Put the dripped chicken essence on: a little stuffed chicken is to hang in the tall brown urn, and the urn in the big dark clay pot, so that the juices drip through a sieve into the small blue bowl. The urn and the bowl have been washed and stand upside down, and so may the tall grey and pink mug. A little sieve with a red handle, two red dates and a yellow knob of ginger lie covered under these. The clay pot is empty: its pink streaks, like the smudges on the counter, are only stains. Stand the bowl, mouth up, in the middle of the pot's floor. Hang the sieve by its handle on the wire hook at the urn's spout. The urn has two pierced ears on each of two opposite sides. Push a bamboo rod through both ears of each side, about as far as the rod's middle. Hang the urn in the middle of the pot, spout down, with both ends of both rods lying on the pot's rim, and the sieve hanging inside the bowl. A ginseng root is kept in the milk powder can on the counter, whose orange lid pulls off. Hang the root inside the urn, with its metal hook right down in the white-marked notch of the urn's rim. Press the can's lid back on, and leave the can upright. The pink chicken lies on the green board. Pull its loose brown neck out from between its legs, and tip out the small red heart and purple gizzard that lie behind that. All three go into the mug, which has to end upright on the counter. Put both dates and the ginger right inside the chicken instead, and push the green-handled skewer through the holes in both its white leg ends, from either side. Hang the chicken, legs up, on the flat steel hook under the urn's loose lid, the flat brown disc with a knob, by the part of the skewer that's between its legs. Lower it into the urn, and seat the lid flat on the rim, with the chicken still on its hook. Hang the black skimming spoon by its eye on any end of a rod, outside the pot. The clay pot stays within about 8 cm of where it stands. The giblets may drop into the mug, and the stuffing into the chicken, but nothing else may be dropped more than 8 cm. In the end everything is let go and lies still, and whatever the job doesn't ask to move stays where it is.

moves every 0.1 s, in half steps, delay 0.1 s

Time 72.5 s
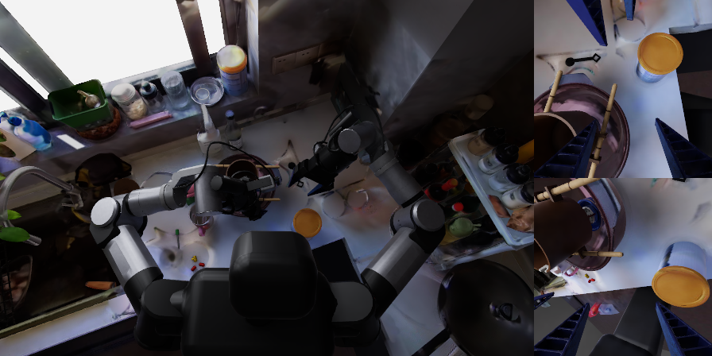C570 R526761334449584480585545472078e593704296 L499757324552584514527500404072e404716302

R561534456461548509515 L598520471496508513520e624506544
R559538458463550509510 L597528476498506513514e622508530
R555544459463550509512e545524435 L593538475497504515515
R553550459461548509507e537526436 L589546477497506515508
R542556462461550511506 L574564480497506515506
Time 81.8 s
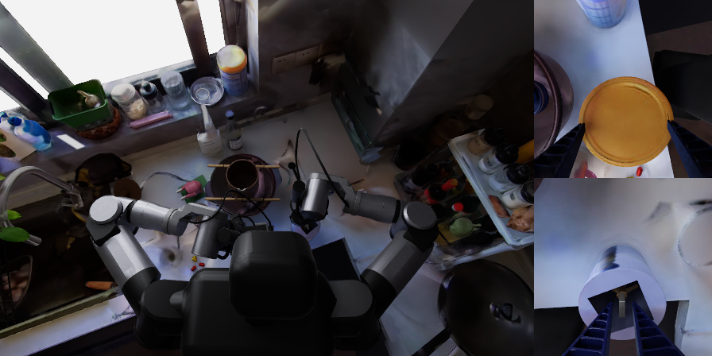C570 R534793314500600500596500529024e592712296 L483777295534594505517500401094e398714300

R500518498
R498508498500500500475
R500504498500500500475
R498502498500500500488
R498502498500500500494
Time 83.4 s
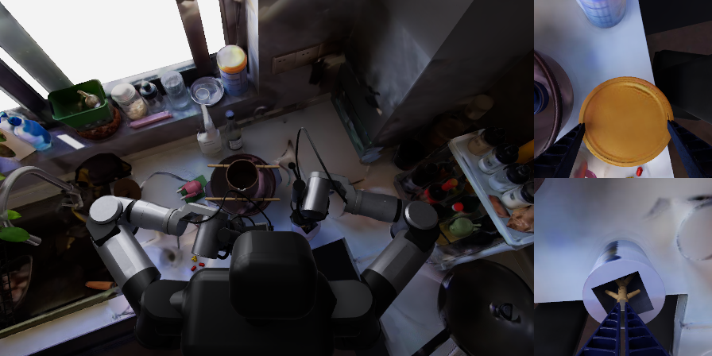C570 R534787313501600499596500529006e592709296 L483777295534594505517500401094e398714300

R499406506
R492408512
R483410517504504499494
R461416530504508501494
R442420539504510501494e447444534
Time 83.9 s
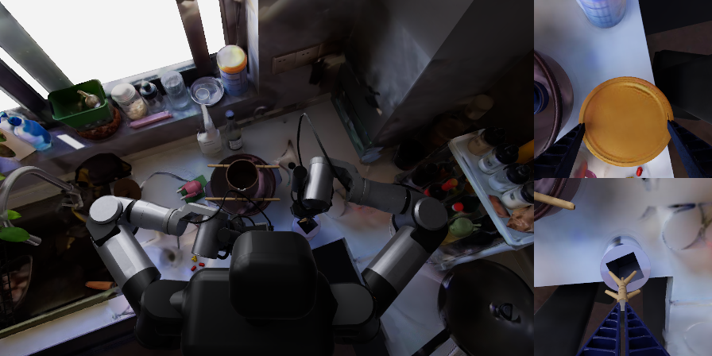C570 R532764315501600500596499527006e589698299 L483777295534594505517500401094e398714300

R429430546504512501494e432442537
R424440551504512501494
R418450552502512500494
R416452552502512500494
R416456552502512500494e406452518
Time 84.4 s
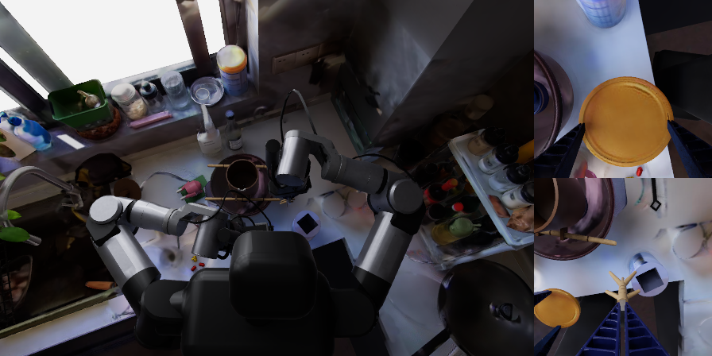C570 R513749327500600502598499517006e570688308 L483777295534594505517500401094e398714300

R417460554502512500494e404448510
R413464557504514501494
R410468553504514501494
R412478551504512499494
R413488549502512500494
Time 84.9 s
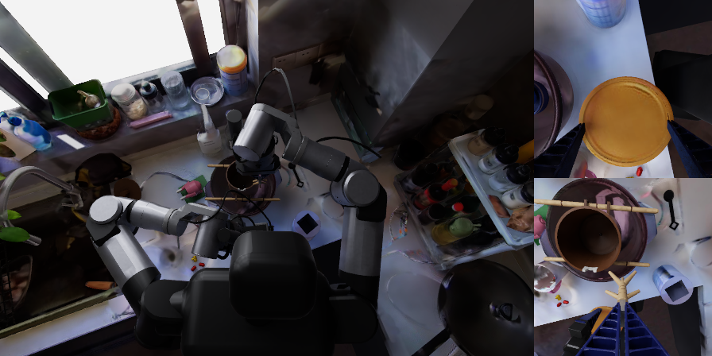C570 R490740340500600504600499507006e545680310 L483777295534594505517500401094e398714300

R435518534502512500494
R453544521502512502494
R476562504
R494568489
R503568483
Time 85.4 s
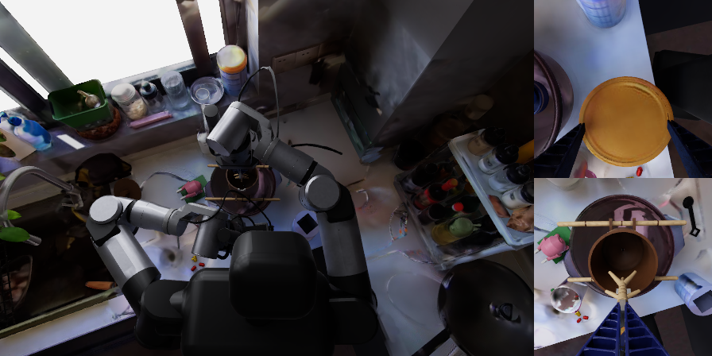C570 R477749345500600506600500500006e528684309 L483777295534594505517500401094e398714300

R501566482e520520508
R500554480e518512507
R504542479
R501522486
R501508496
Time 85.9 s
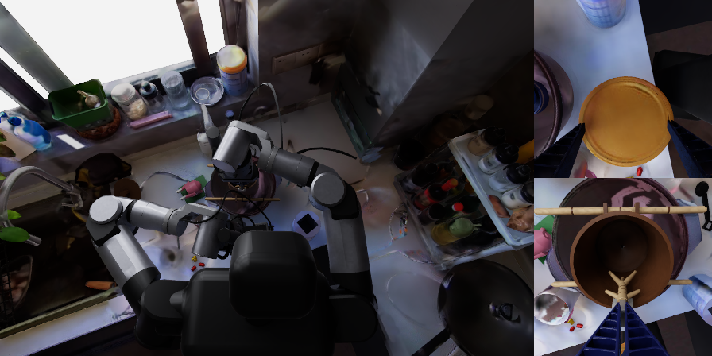C570 R477763341500600505600500500006e533689311 L483777295534594505517500401094e398714300

hold
hold
R500506502
R498512502
R500516500
R498518498
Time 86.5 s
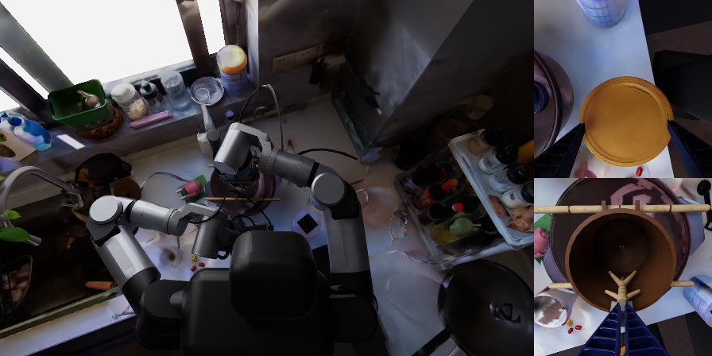C570 R477765341500600505600500500006e533690311 L483777295534594505517500401094e398714300

R498518498
R498518498
R500514498
R500512498
R498508498500498500514
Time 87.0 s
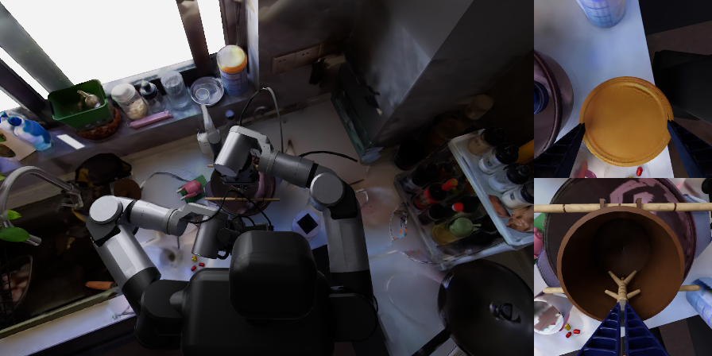C570 R477769341500600505600500500006e533692311 L483777295534594505517500401094e398714300

R498504498500498500510
R498500500500498500507
hold
hold
hold
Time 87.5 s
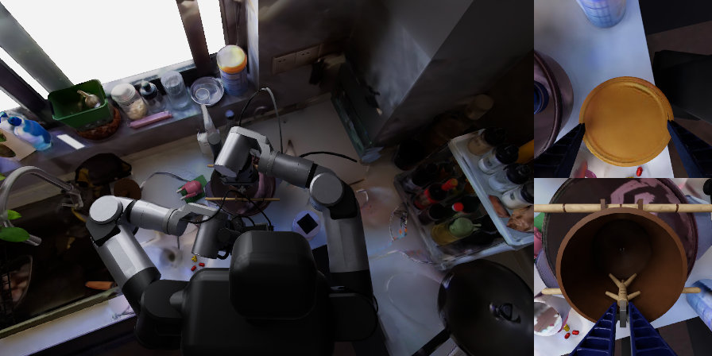C570 R477769341500600506600500501016e533692311 L483777295534594505517500401094e398714300

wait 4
R500472502
R500444508
R508426513502502502500
R522426510
R558450497504506499500
R588472483504508499500
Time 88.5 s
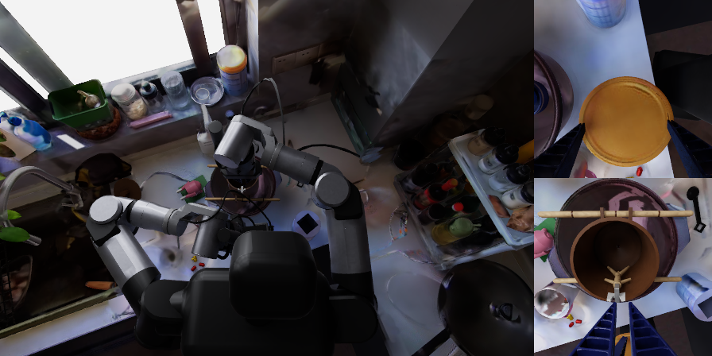C570 R481756342501600506600499499016e537686311 L483777295534594505517500401093e398714300

R605494472504508499500
R604502468504506499500
R606508468506506499500
R606508470506506501500
R604512466504506499500
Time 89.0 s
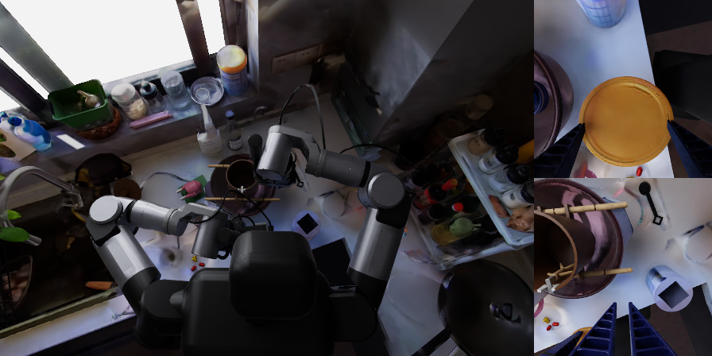C570 R508754335502599510600499492016e565682308 L483777295534594505517500401093e398714300

R604514468504508499500
R604514468506508499500
R608514468506508499500
R606516466504508499500 L522500510
R606518466504508499500e585512421 L544502520
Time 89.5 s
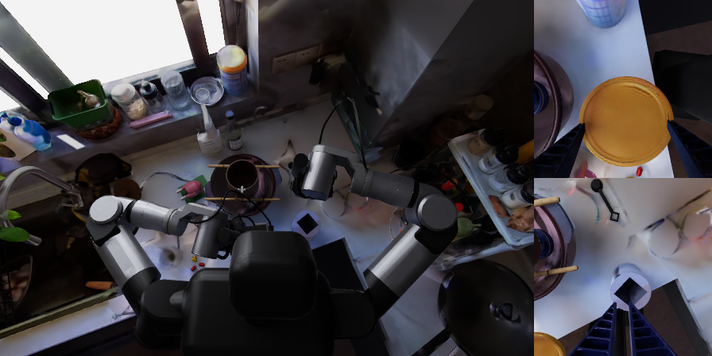C570 R535757328504599514599498484016e590681294 L484777295534594505517500401093e400714301

R606518466506508499500e579512412 L576502535
R606516466506508499500 L596502543
R604518468504508501500 L605502550
R606518468504510499500 L605504550
R608520466504510499500 L604510546e605518515
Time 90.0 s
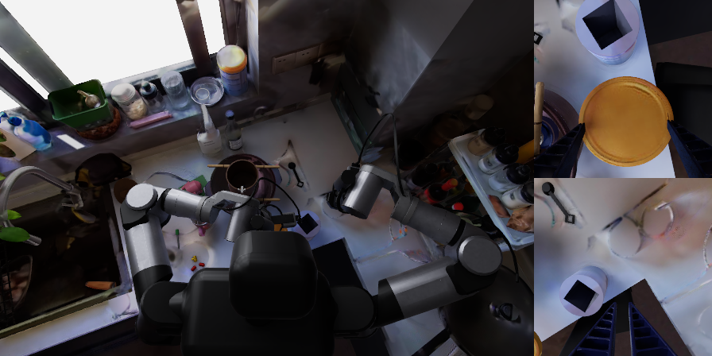C570 R562761320505598518597499478016e608680271 L506777304534594505516499401093e421717309

R606520466504508499500 L606516543e605520505
R608520466504510499500 L581516532
R608518466506510499500 L557514524
R609518465506512497500 L527510513
R609518465504512497500 L507504505
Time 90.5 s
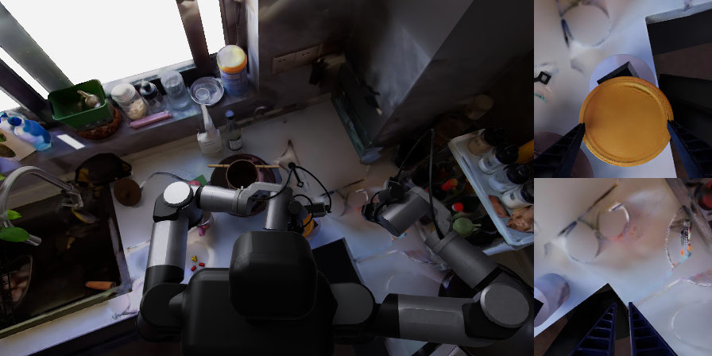C570 R589766312507597523596500471016e612674246 L527780311534594505517499401093e441720311

R584514472502510500500e484470456
R563510480502508500500e485474474
R533504492
R514500497
R502500500
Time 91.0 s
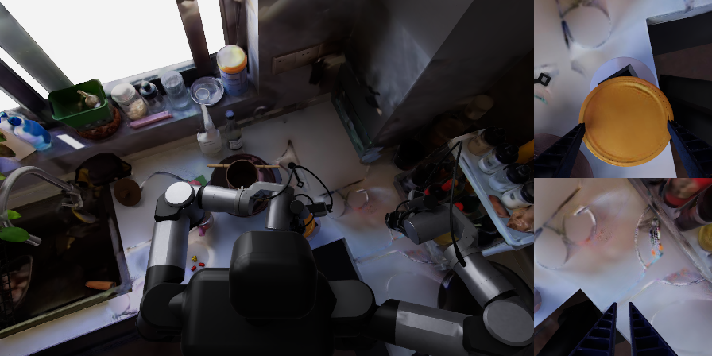C570 R605768307509597524594500466016e609669236 L527780312534594505517500401093e443720311

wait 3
L525514505
L551528511
L542534508
L521536506
L509530502
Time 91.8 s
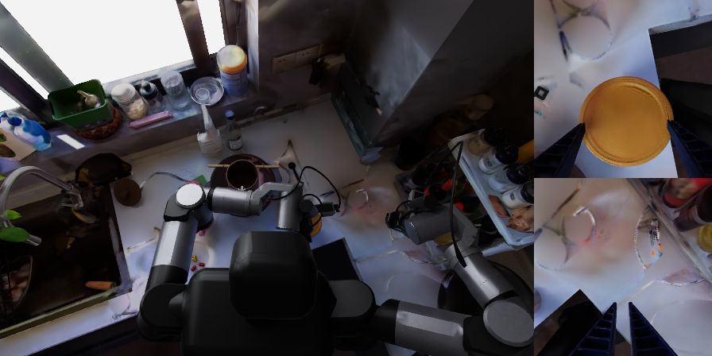C570 R605768307509597524594500466016e609669236 L535786314534594506516500401093e448721310

L502524500
L500518500
L495520497e498492502
L493516497e499490504
L494510499
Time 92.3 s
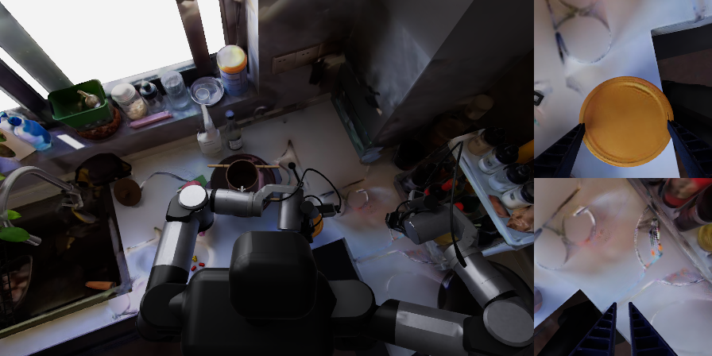C570 R605768307509597524594500466016e609669236 L536789314535593506516500401093e449722309

L494504499
L492498500
L494492499
L496488499
L502488500
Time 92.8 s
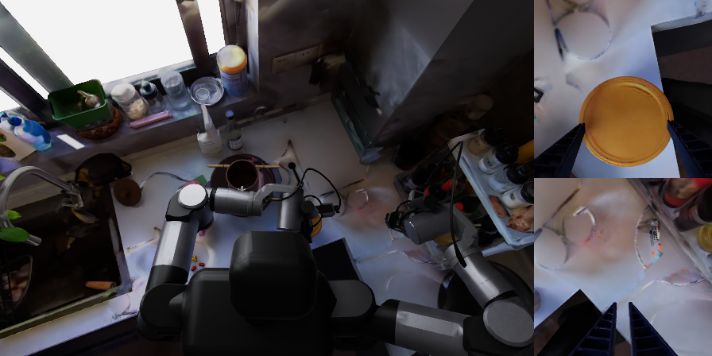C570 R605768307509597524594500466016e609669236 L535789314534594505516500401093e449721310

L502492502e501486504
L502496500e501488504
hold
L502496500
L504496501
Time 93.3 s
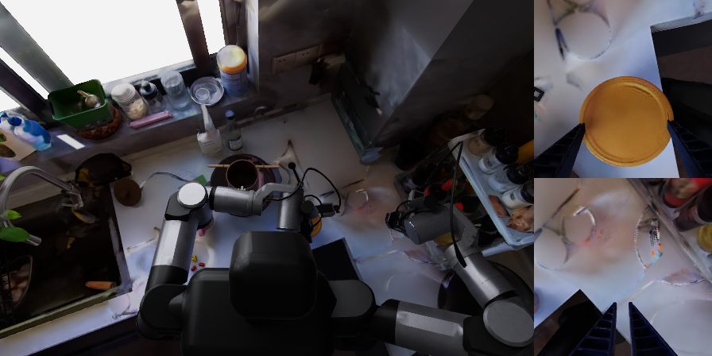C570 R605768307509597524594500466016e609669236 L535788313534594505517500401093e449719310

L502498502
L502498500
L502504500
L502510500
L500510500500500500514
L498506498500500500511
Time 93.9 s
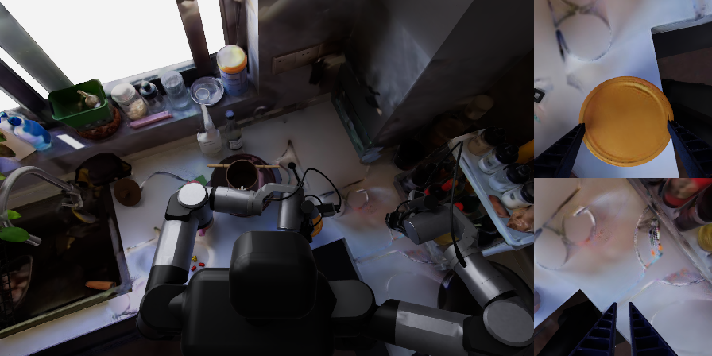C570 R605768307509597524594500466016e609669236 L535789314534594506517500401094e449720310

L500502500500500500510
L498504500
L498504500
L498504498
L498504498
hold
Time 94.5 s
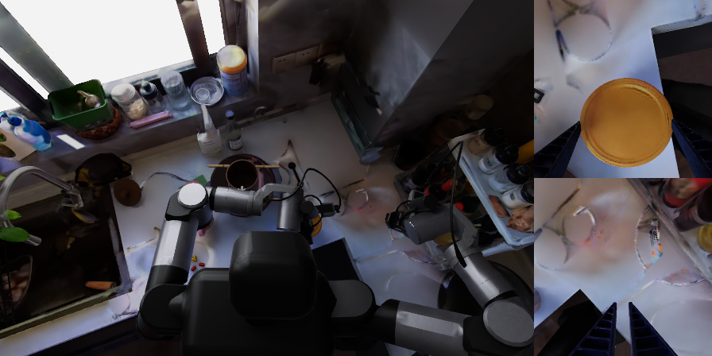C570 R605768307509597524594500466016e609669236 L535789314534594506517500401103e449720310

hold
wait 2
L498476500498498500500
L496452501498496500500
L489422508495482497500
L479410510489468498500
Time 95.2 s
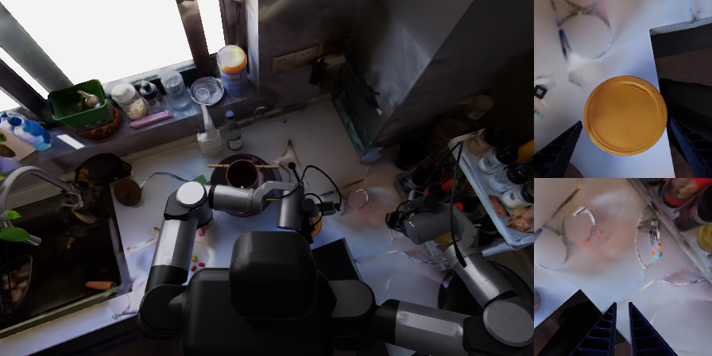C570 R605768307509597524594500466016e609669236 L534783313534594505521498402103e448717311

L461414518485454497500
L447426522481446495500
L433442525481444495495
L427452526481442495495
L421460525479442496494
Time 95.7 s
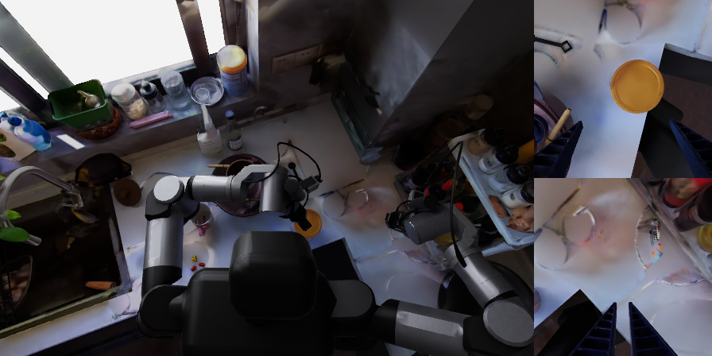C570 R605768307509597524594500466016e609669236 L521765318534594505561482423101e437710313

L420464527479442496500
L418470528481442497500
L416474528481442497500
L416478528481442497495
L414482530481440497495
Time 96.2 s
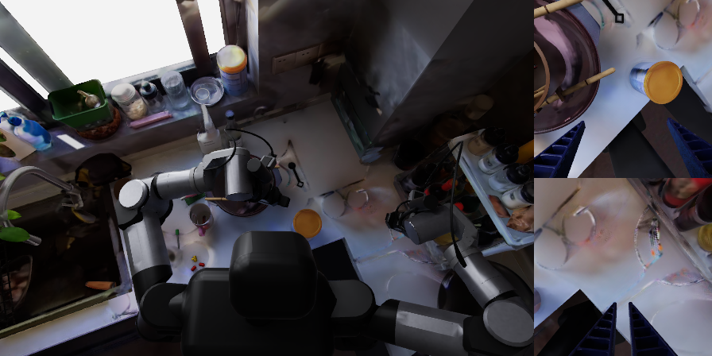C570 R605768307509597524594500466016e609669236 L500757325534594506591469471095e417709310

L414486528481442497495
L412490529481442497500
L412494531481440497500e430480462
L412498531481440497500e434478461
L410504531484440499495
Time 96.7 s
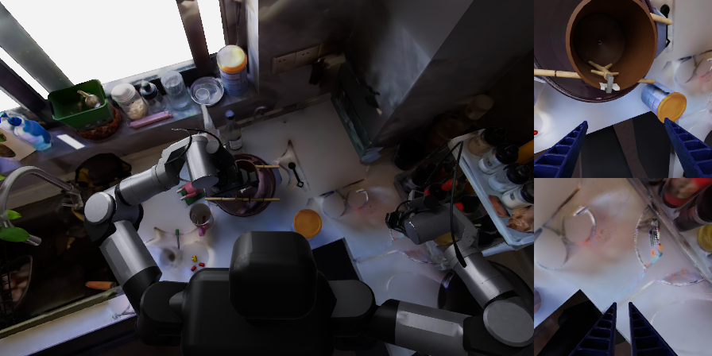C570 R605768307509597524594500466016e609669236 L477754332532594507590467527090e400706302

L412506531483440497495
L412510531483440497495
L412516531481438497500
L414524530483438497500
L416528530483438497500
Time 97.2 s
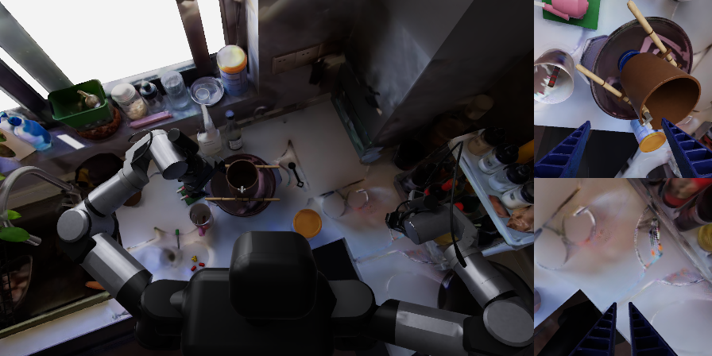C570 R605768307509597524594500466016e609669236 L455757340530595509560474575084e387704292

L420536527483440497500
L422544529485440497500
L427556526486438499495
L433564523484438499495
L446572518485440497500
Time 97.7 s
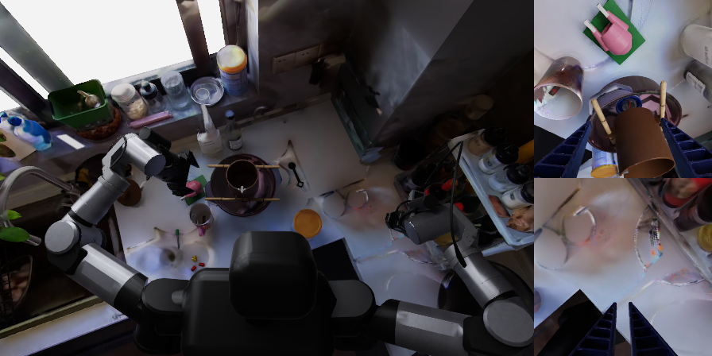C570 R605768307509597524594500466016e609669236 L436769347527596511510486598081e381705285

L454580517487438496500e495538487
L465588511485438497500e500546490
L479590508487440496500
L487570505491454498500
L492552500493468497500
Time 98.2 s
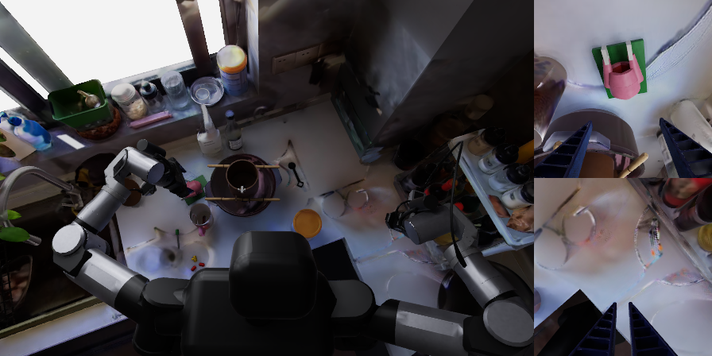C570 R605768307509597524594500466016e609669236 L427789351522596514456497590079e381714282

L496524503496484499500
L498508500
hold
hold
hold
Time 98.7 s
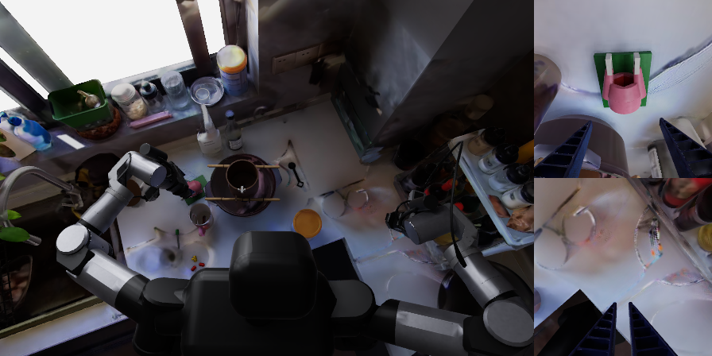C570 R605768307509597524594500466016e609669236 L426794351522597514447500585079e382717282

hold
L507518503
L511538504
L511550504
L509550504
L509544504
L507538505
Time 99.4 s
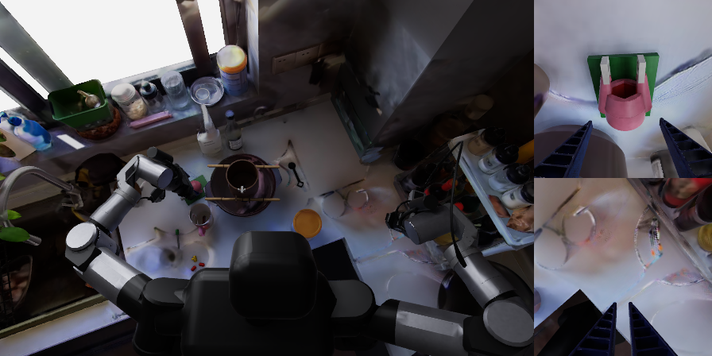C570 R605768307509597524594500466016e609669236 L429804353522597514447500585079e384722284

L503526504
L500518502
L500508500502500500460
L500504498502500500460
L498500498500500500460
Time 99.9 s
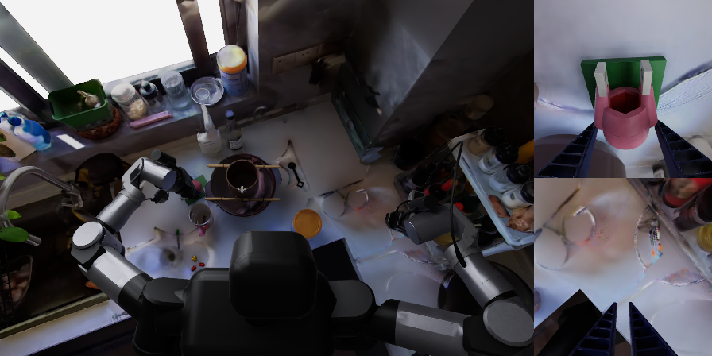C570 R605768307509597524594500466016e609669236 L430809353522597514447500585059e386725285

L498500500500500500471
L498500500500500500471
L498500502500498500471
hold
hold
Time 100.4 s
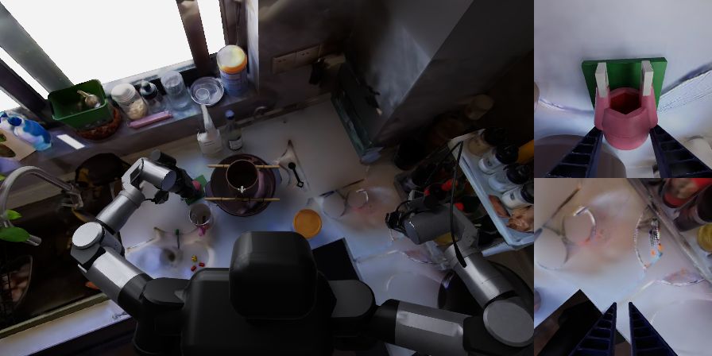C570 R605768307509597524594500466016e609669236 L430809353522597514447500585052e386724285

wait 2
L500474500495500507490
L500448500492500514490
L503426504491504518490
L502424500488504523490
L506414499493508516490
